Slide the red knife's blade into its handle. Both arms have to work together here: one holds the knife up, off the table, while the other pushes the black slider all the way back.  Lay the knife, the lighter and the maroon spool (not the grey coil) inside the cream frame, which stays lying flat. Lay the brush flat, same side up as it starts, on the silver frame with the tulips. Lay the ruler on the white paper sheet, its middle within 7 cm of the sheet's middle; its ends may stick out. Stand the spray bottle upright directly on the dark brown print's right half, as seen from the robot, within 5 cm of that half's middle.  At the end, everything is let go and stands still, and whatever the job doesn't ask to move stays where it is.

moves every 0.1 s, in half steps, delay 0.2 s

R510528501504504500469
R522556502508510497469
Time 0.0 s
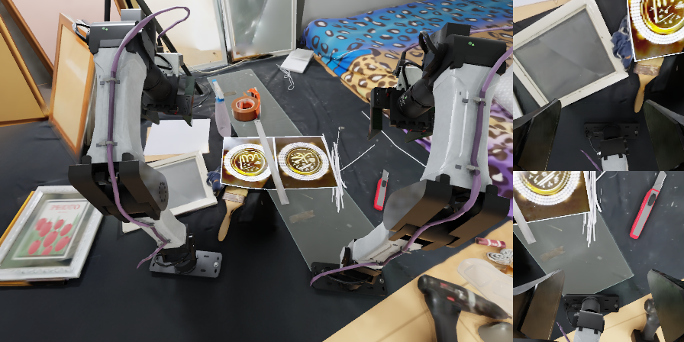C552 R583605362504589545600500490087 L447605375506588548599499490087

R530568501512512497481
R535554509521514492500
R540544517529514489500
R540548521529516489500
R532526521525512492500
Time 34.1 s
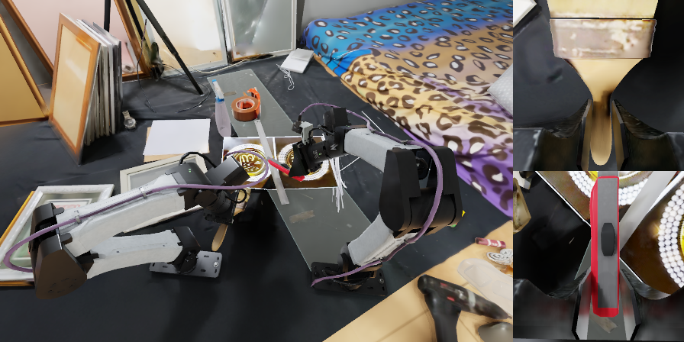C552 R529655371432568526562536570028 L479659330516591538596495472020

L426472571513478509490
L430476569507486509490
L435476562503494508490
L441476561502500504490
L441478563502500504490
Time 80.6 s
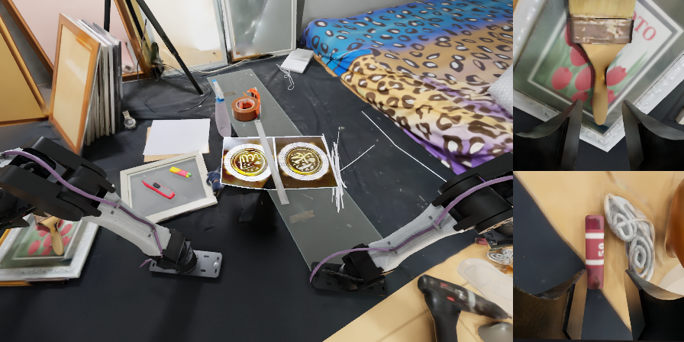C552 R679674319560579486485494401038 L347652327475591534579498562042

R537446505506502479500
R535448505506502479500
R533450505506502479500
R526456504505502484500
R516464503503500488500
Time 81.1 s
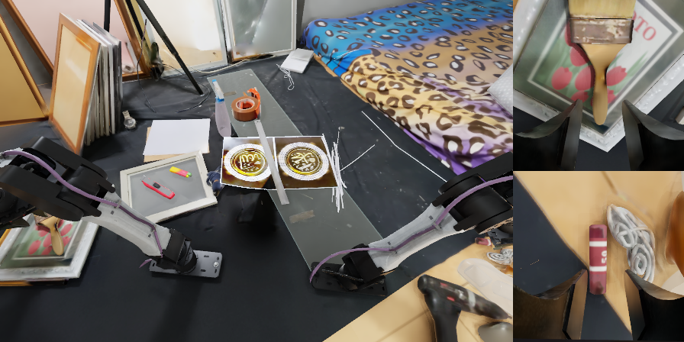C552 R682672320563576487484496401038 L347652327475591534579498562042

R510468501503500490500
R506474499501500492500
R502480498
R498494498
R494504497
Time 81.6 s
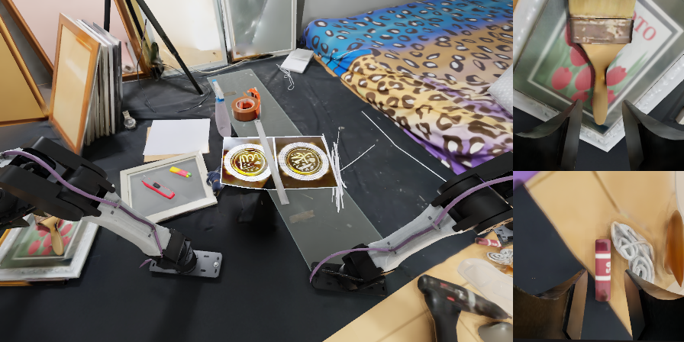C552 R685667321568572489484500401038 L347652327475591534579498562042

R494510497
R494510497
R494510497
R494510497
R494510497
R494508499
R496506498
R498504498
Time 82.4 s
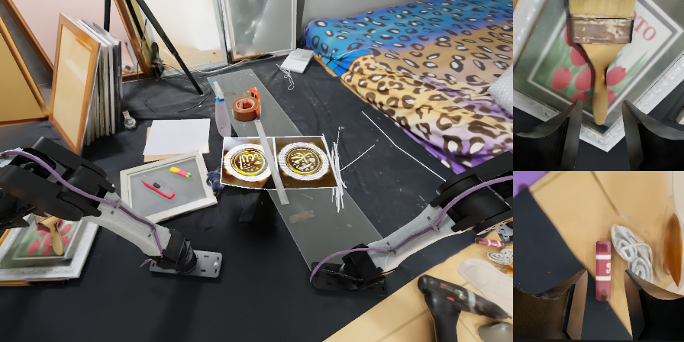C552 R685667321568572489484499401038 L347652327475591534579498562042

R498504498
hold
R494520505
R491534511
R491538513
R497538514
R503536516
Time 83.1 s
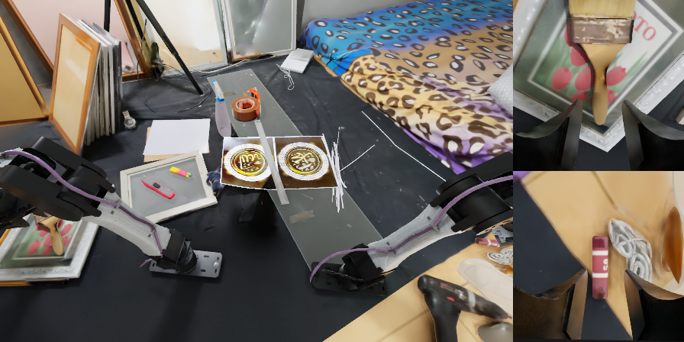C552 R683670320567573487484498401038 L347652327475591534579498562042

R504538518
R501538516
R499544516
R497548514
R497550514
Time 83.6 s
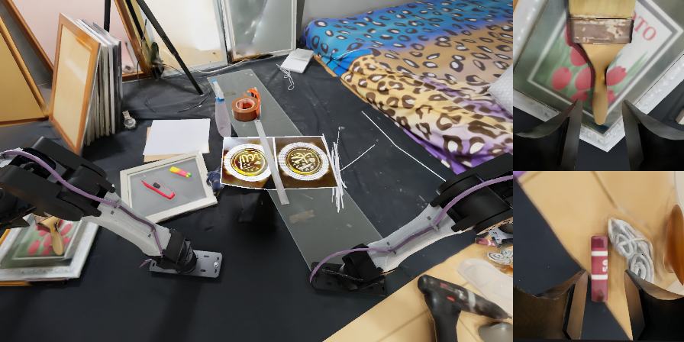C552 R684671320569571488484499401038 L347652327475591534579498562042

R497552514
R497546514
R497540514
R497536514
R497532514
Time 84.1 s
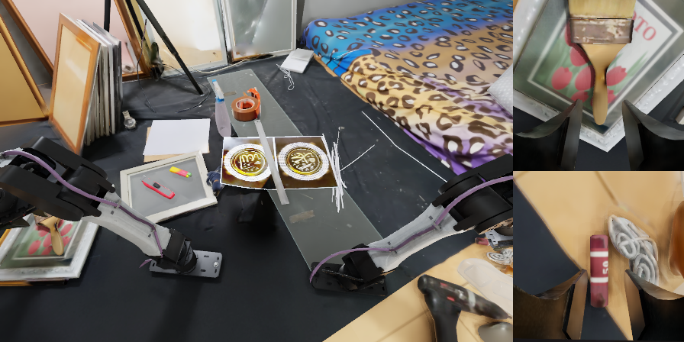C552 R684674320569571487484499401038 L347652327475591534579498562042

R495534514
R495530512
R497516506
R498508502
R496508500
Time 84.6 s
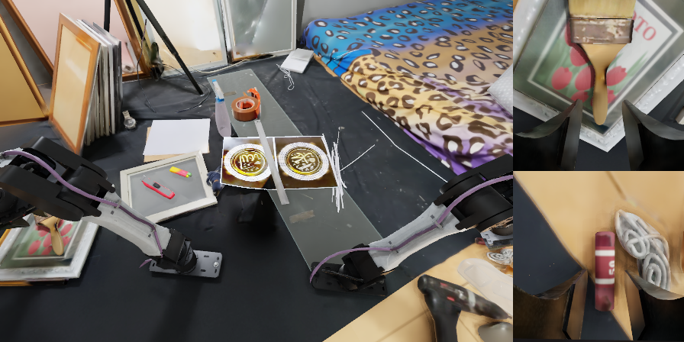C552 R684678322569572488484498401038 L347652327475591534579498562042

R496508500
R496508500
R496508498
R496508498
R496508498
